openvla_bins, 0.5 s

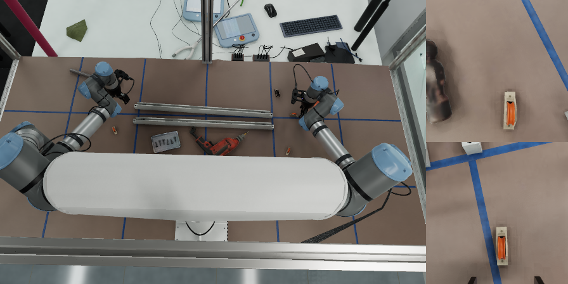R 516 -174 1739, -2 37 93, 21 -91 36, 62. L -546 -247 1749, -2 37 93, 88 45 -16, 88. Camera 1598, 2 -36 -93

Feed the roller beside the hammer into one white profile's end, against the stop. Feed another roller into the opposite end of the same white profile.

127 129 131 128 128 128 81 128 129 130 128 128 128 139
